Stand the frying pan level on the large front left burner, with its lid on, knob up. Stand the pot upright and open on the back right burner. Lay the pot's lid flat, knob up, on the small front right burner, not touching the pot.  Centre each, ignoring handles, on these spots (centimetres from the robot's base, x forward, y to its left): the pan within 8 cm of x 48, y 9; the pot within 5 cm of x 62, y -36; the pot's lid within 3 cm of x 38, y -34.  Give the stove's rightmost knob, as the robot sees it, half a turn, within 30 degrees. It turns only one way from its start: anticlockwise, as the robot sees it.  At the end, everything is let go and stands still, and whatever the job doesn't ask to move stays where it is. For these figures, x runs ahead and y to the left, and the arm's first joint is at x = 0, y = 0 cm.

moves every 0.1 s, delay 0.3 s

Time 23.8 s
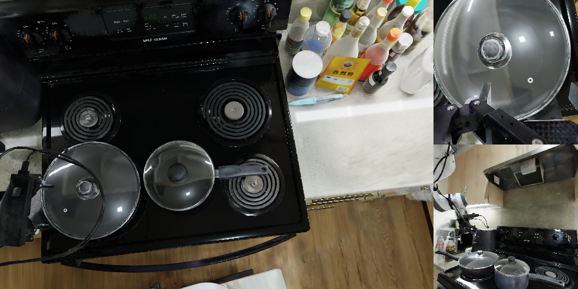C574 R399720275531594512486517403087e458613189

R539490499501526513500
R538490498501526513500
R538490498501526513500
R538491498501526512500
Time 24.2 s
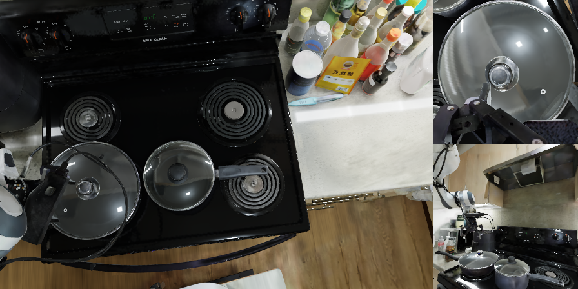C574 R408717278522597504458514410087e464613185

R537492498501526511500
R537493497501526511500
R537494497500526510500
R538495498499526510500
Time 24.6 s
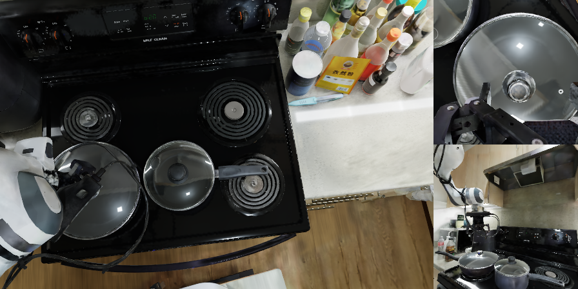C574 R420715281510600500431507428087e469613181

R539495498499527509500
R540496499499527508500
R540497499498527507500
R539498500497527507500
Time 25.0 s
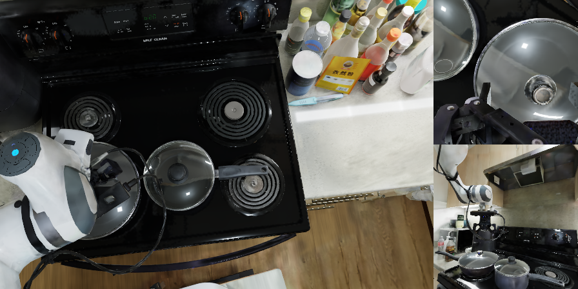C574 R429714283501600498416500446087e472613178

R539499500497527506500
R540499500496528506500
R539499501496528506500
R539498501496528506500
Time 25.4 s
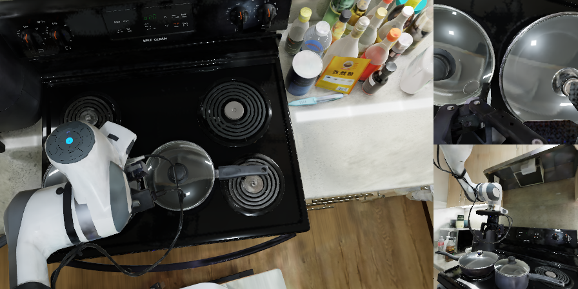C574 R441713286493600496404493472087e474613177

R539498502496527506500
R538498504495527505500
R538498505495527505500
R537499506494527506500
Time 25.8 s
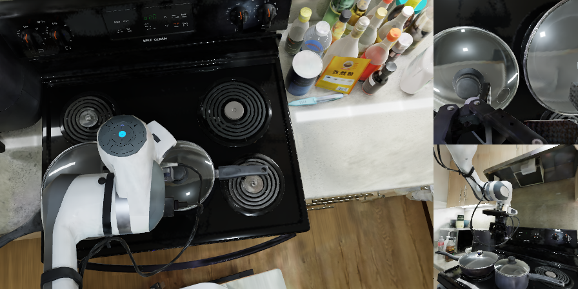C574 R453714288486599496401486501087e475613177

R536500506493527506500
R535500506491526506500
R534501505489526507500
R532501504487525508500
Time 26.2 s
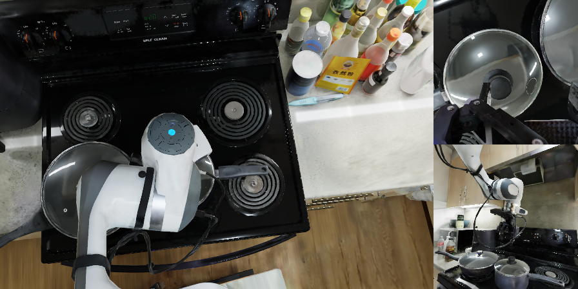C574 R464713292479598498406481529087e475613178

R530502503486524508500
R529502503485523509495
R528503503484523509495
R527503504484523510495
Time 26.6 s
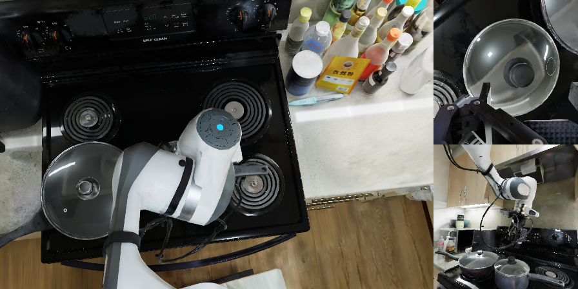C574 R475714295471596497420477555087e475613184

R527503504484522510500
R526503504484522511500
R526503504483522511500
R526502504483522511495
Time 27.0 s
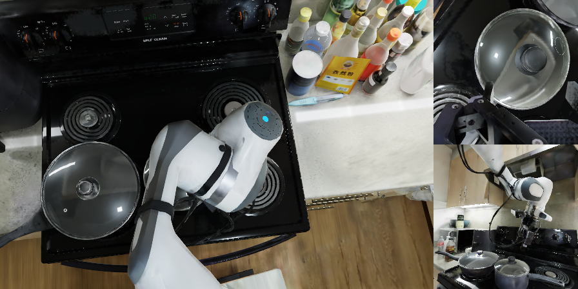C574 R483716297461592495438478575081e474614193

R526502504483522511495
R518500502487515508500
R516500502488514508500
R513498501489513508500
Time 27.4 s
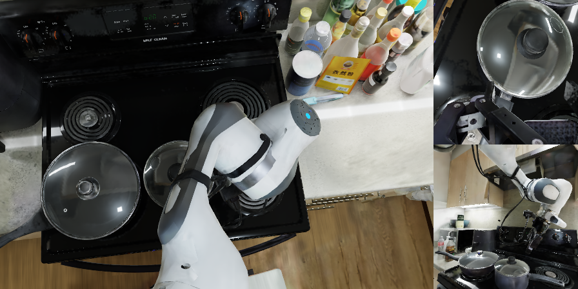C574 R492718299450586493460484590075e474616203

R512497501489513508500
R510496499491509506500
R508496498492508506500
R506496498493507505500
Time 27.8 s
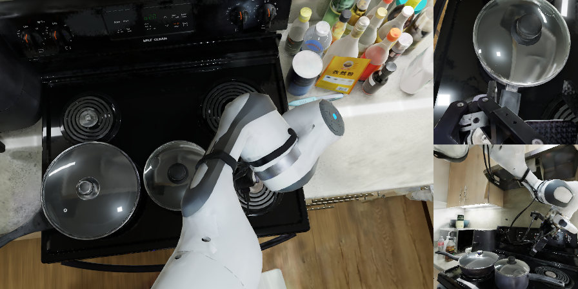C574 R497719301444583494475490596075e475619210

R505496497493507506500
R506496497493507506500
R506495497493507506500
R506495497493507506500
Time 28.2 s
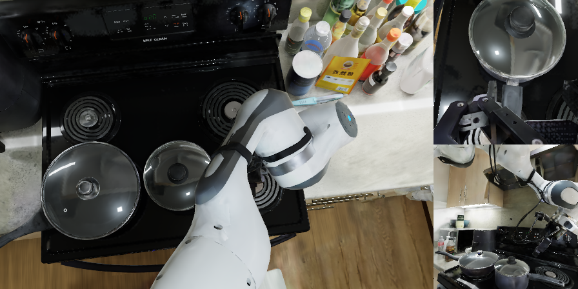C574 R500720302441581495484494598075e476621214

R503495496494504505500
R501494495495502504500
R498494495496501503500
R497493495497500503500
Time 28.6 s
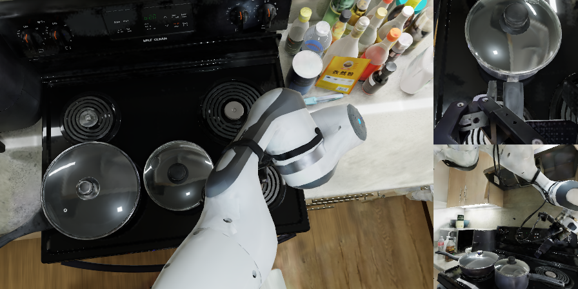C574 R503721303438578497491497600075e477622217

R496493494497500503500
R496492494497500503500
R497494495498500502500
R499496496
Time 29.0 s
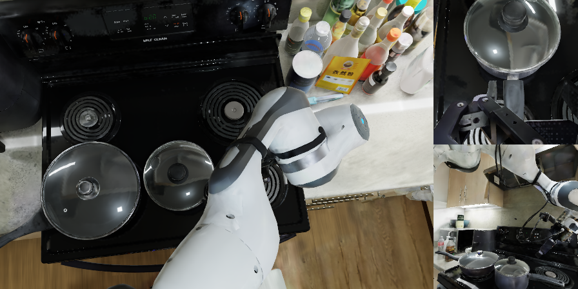C574 R503721303437578496492499600075e477622218

R500498497
R500499498
hold
hold
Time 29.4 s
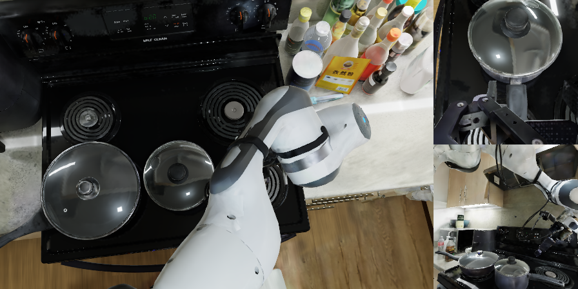C574 R503719302436577495492500600075e477623218

hold
R500509499500500503500
R501518499499500506500
R501533500499500510500
R503546501500499512500
R503547502501498511500
R502549503501497510500
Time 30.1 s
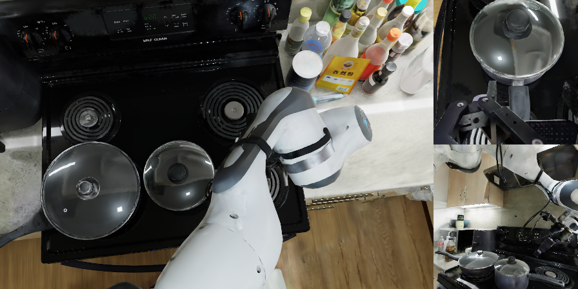C574 R502721301433574494494502600075e478624221

R499547504501497508500
R495544505502497506500
R493542505502498503500
R493536504502498502500
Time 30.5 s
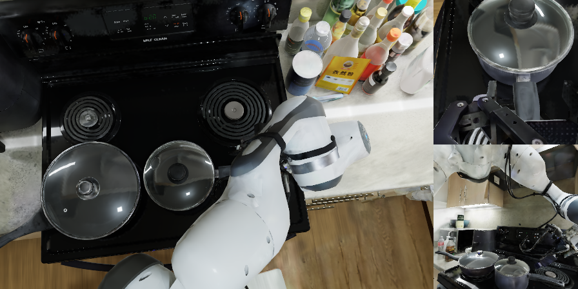C574 R503735300425566494494502600075e481630229

R495531505503499500500
R498527505503499499500
R500524505504499499500
R502518505504500499500
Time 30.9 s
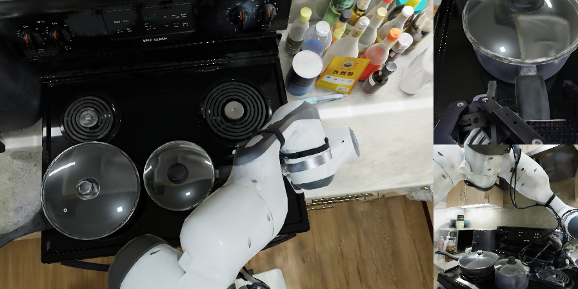C574 R500745300423563491492504600075e482635235

R503514505504500498500
R503510505504500498460
R503508505504500498460
R502508504504500498460
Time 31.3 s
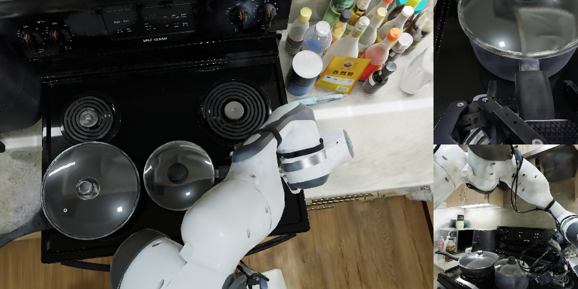C574 R499749300423563491492504600075e482637237

R502508504504500498460
R501507503503500499460
R500505501502500500460
R499504500501500500465
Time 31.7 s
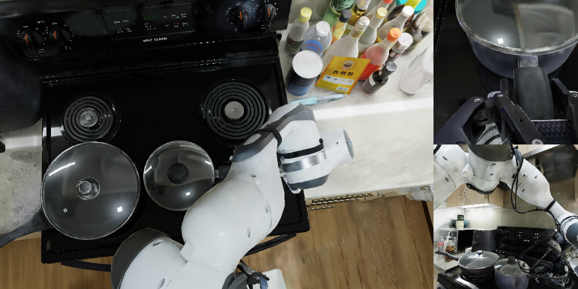C574 R500750301423564493492502600038e482637237

R499504500501500500465
R499504500501500500465
R499504500
R499504500
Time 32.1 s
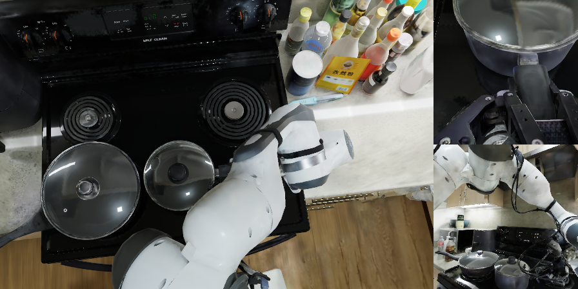C574 R500750301423564493492501600035e483637237

R499504500
R499504500
R500501500
R500498500
R502489500
R504480500
R507464501
R511450501
R508452499
R503456496
R497463493497500503490
R494469491496500503490
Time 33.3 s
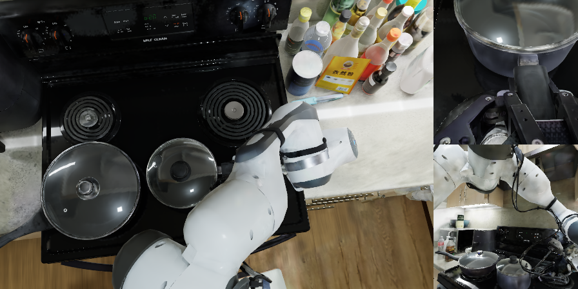C574 R503746304425566495492498600035e483637236

R493472490495499504490
R493475491496499504490
R494480493498499503490
R497489496
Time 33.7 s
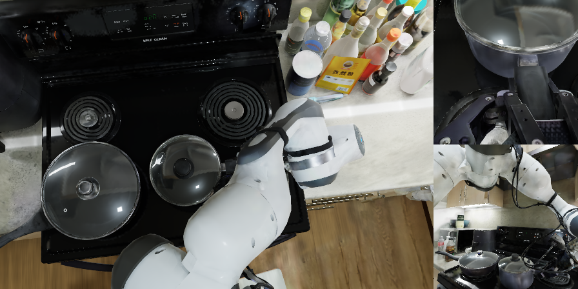C574 R504742303425566495492499600035e483635234

R497497498
R497502499
R498504500
R498504500
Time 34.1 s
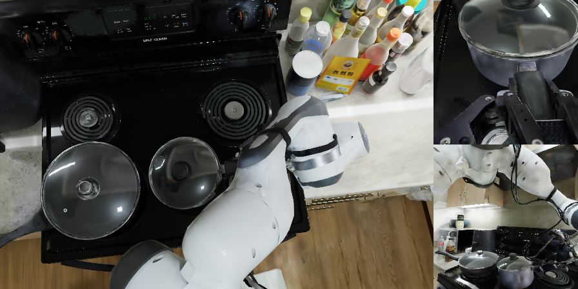C574 R503736302424564494492500600035e483633232

R498504500
R499504500
R499503501
R500503502
R501502502
R501502502
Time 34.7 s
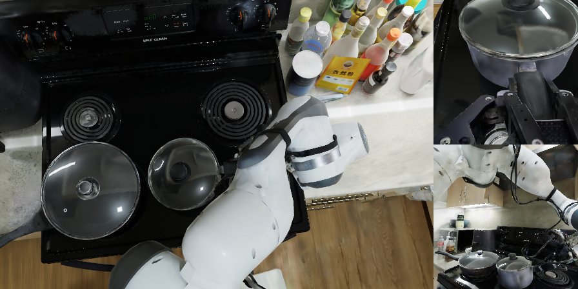C574 R503737301423564493492501600035e483633232

R501501502
R501501502
R501500502
R501500502
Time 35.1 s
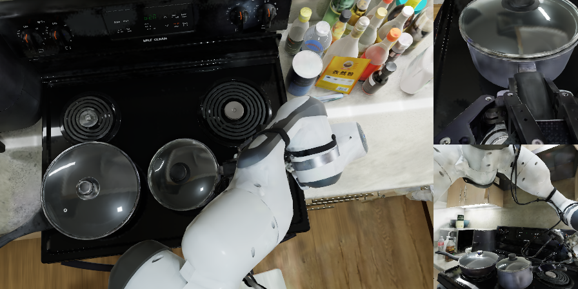C574 R503737301424564493491501600035e483633232

R501500502
R501500502
R501500502
R501500502
R501500502
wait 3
R508499510500504500490
R515498518500508500490
R525496528499512501490
R533496534498515501490
R537495538498516501490
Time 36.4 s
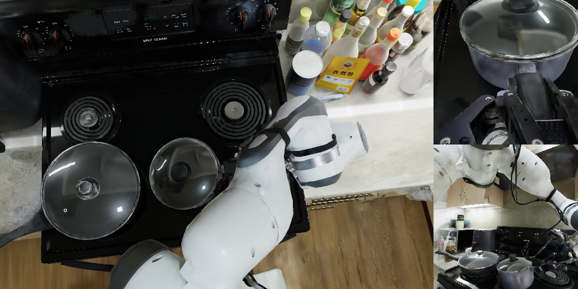C574 R504737303424565495493499600035e484634232

R529497528497513501490
R527497529497513501490
R527497531497513502490
R530496536497515502490
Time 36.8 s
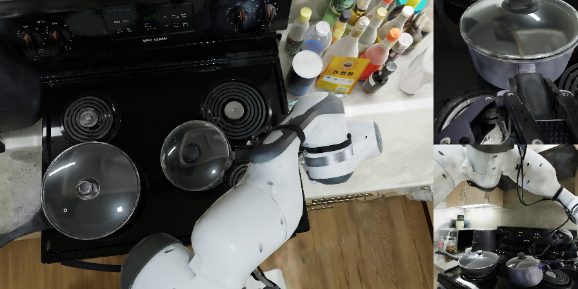C574 R513735313424565507507498600035e486637235

R525497529497512502490
R527497530497513502490
R528497533497514502490
R531496538498516502490
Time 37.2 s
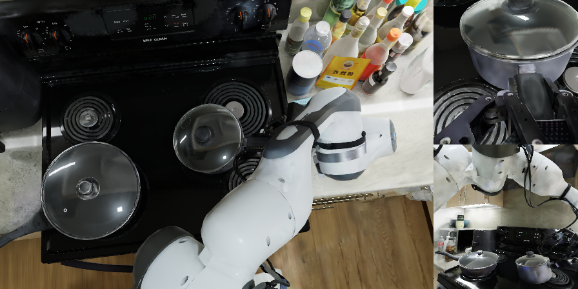C574 R520734321426565515518498598035e490641237

R525498531498513502490
R526502533498513502490
R527506534498514502490
R524507531499513502490
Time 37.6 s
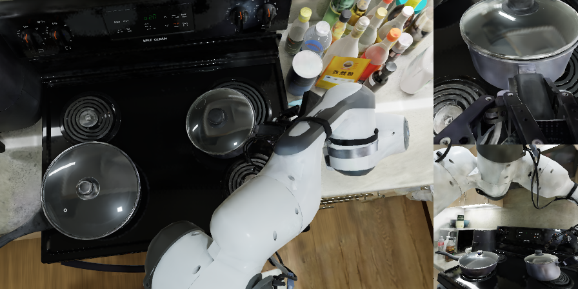C574 R528732329428565524530499595035e493645239

R519517525499510502490
R514524517499507502490
R511529513498506501490
R509533510498505501490
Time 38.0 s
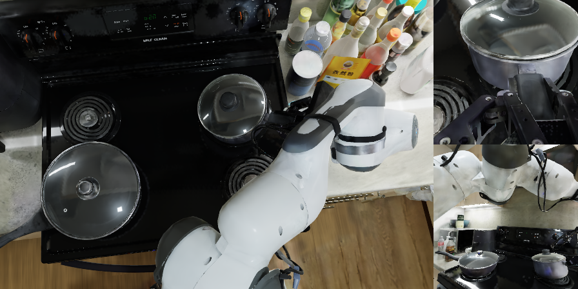C574 R534733337430564531539499592034e496649241

R508534508497504500490
R507533507497503499490
R507532507497503498490
R506529506498503498490
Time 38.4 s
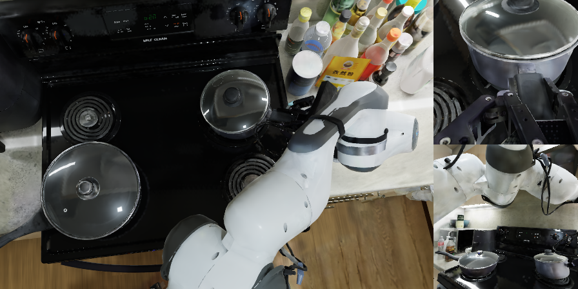C574 R535736338429562533541499591034e498651242

R505528506498503498490
R505528505498502498490
R505529504498502498490
R505527504498502498490
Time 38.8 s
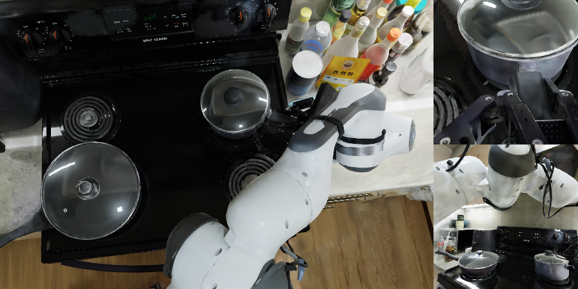C574 R535739339429562533542500591034e499653243

R505525504
R505523503
R505521503
R505520503
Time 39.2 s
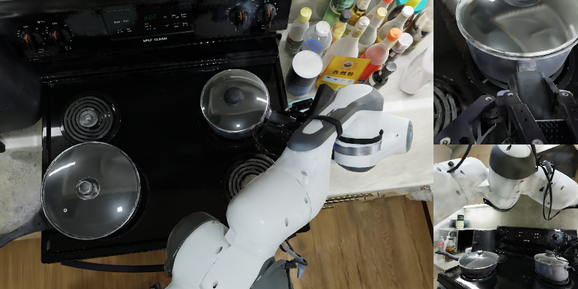C574 R535741339429563533542501591034e499654244

R505517503
R504513502
R504512500
R503512500
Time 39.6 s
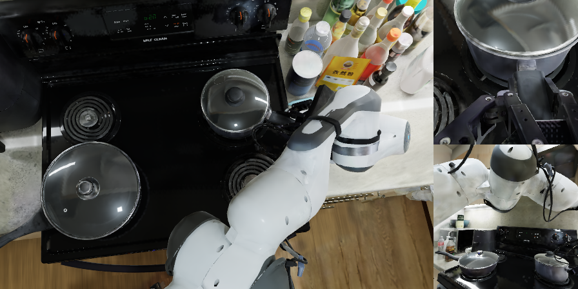C574 R535744340430563533543500590034e499655244

R503512499
R503512499
R503512499498501498536
R503512499498501498536
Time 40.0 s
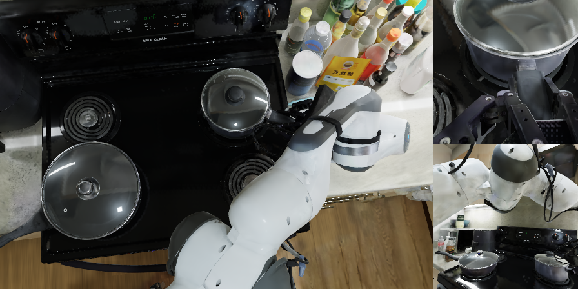C574 R536744340430563534543500590034e500656244

R503512499498501498536
R501509497498500499527
R500504496499499500517
R500499497499499500507
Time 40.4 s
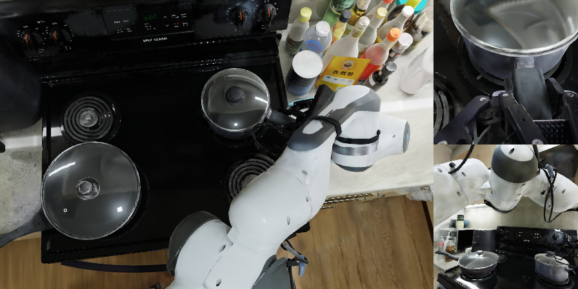C574 R536746341431564534544500590052e500656244

R500497497
R500496497
R500497497
R500498496
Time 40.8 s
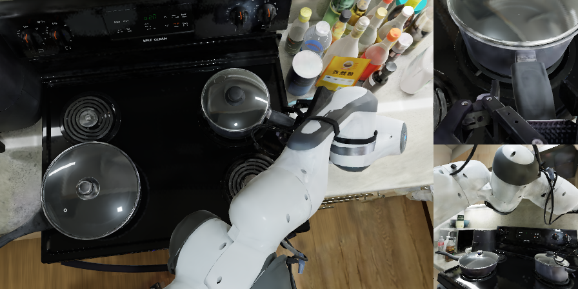C574 R536747341431564534544500590069e500657245

R500498496
R500498496
R499498497
R500486496498500498500
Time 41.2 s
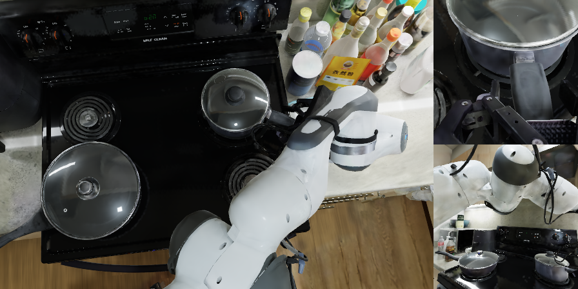C574 R537747341431564534544500590069e500657245

R502475496497500496500
R500458498495500490500
R497445500493500485500
R484446506491501481500
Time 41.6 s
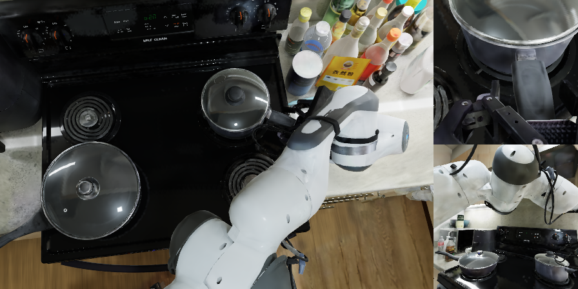C574 R538746340432566532543501590069e499655244

R474453512490501478500
R465466516489502476500
R461476516489502475500
R460481515489502475500
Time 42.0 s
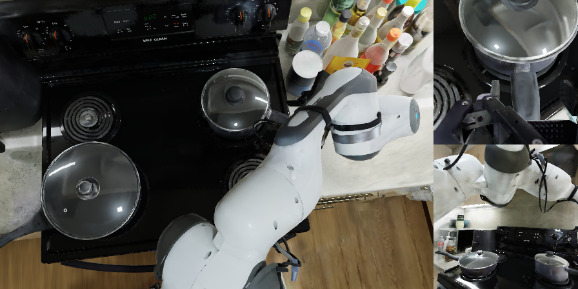C574 R536728341446581523542502591069e490647242

R462482514490502475500
R464481514491502475500
R465479514491502476500
R465478515491502476500
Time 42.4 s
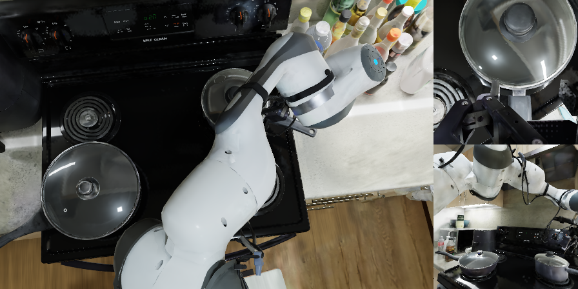C574 R524721346469594511542503591069e477641241

R465476517491501476500
R476483515494501482500
R487491511497500490500
R497500505498500496500
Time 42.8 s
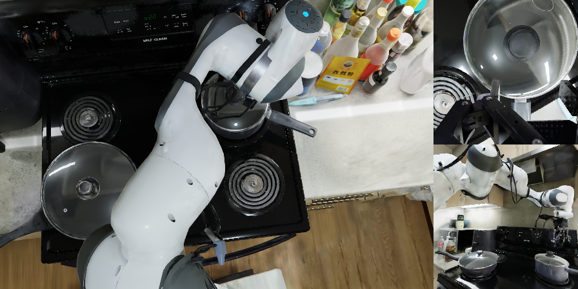C574 R515715349491600502544502590069e467639241

R504504501
R503504500
R499502502
R496501503
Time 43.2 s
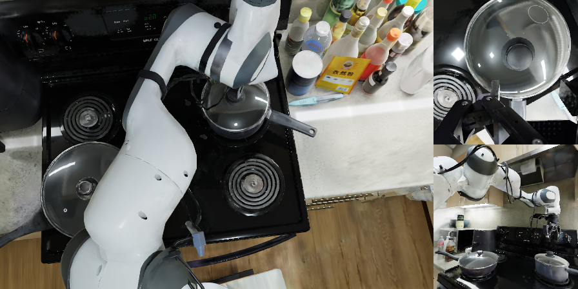C574 R512712352500600500544500590069e463640241

R496501503
R497501502
R498501501
R498500501
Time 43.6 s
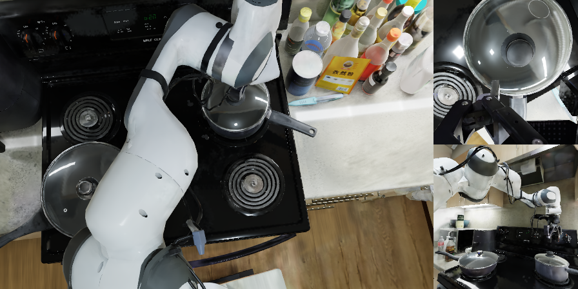C574 R512713352500600499544501590069e463641242

R498500501
hold
hold
hold
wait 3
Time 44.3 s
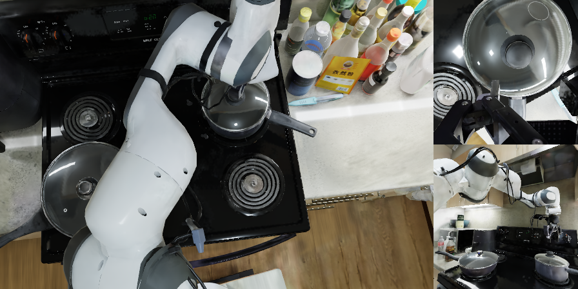C574 R511713352500600499544501590069e463641242

hold
R498508500
R496517500
R492531501
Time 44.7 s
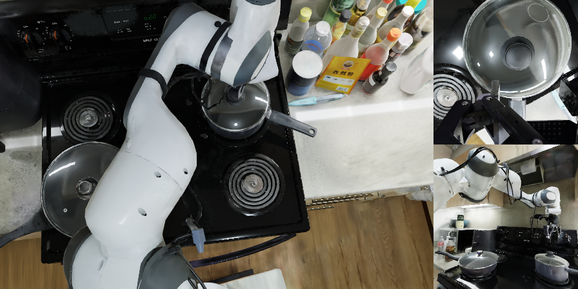C574 R511713352499600499544501590069e463641242

R489542502
R490539503
R491537503
R493532503503500498500
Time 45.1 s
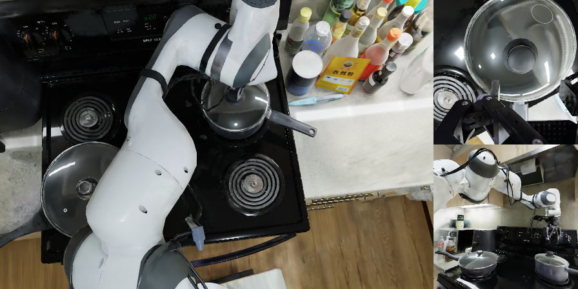C574 R510719352498600498544503590069e462642243

R495526502503500499500
R496522501503500499500
R497519501
R498517501
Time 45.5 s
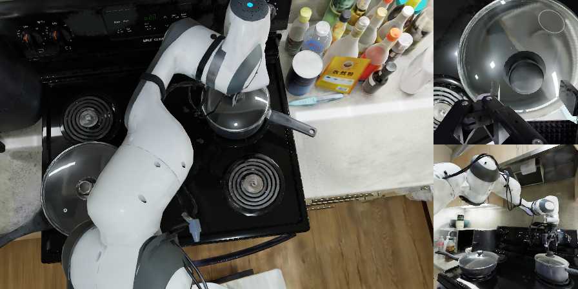C574 R508729353499600497544503590069e461644245

R498513501
R498509501
R498505502502500499460
R497503502503500499460
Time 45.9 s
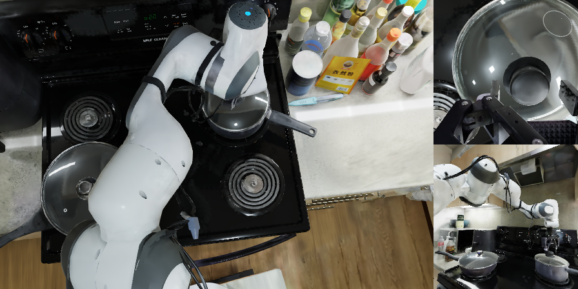C574 R508734352499600497544503590069e460645245

R497502502503500499460
R497502501502500499460
R497500499501500500460
R498500498501500500460
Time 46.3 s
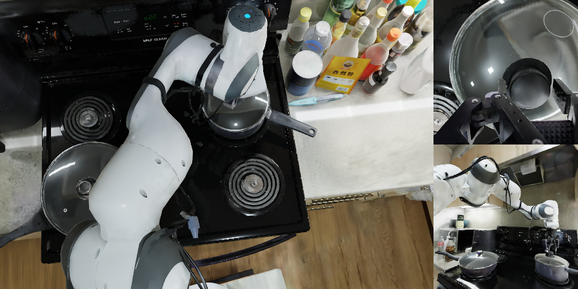C574 R508735353500600498544502590045e460645246

R498500498500500500460
R498500498500500500460
R498500498
R498500498
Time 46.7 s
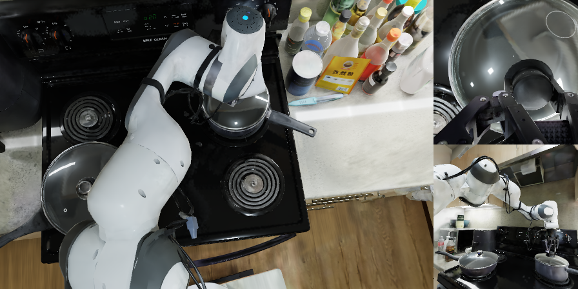C574 R508735353500600500544500590043e460645245

R499500498
hold
R499498499
R499495499
